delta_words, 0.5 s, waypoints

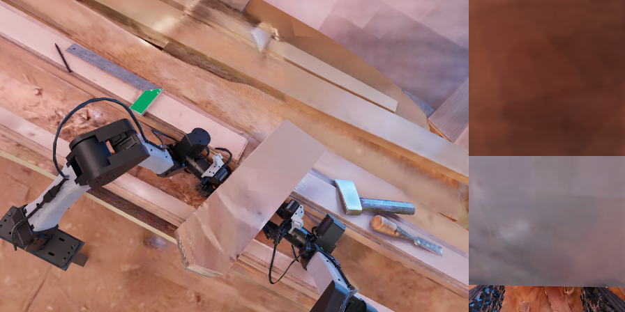R 296 825 218, -75 20 63, 65 7 75, 55. L 205 854 261, 79 11 -61, -61 0 -79, 57. Camera 932, 23 89 40, 97 -25 0

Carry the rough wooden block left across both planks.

R left 4 up 19 near 1 tipaway 5 ccw 3 tipleft 1 open 1 L right 2 up 26 away 4 tipaway 2 ccw 1 tipright 3 open 1
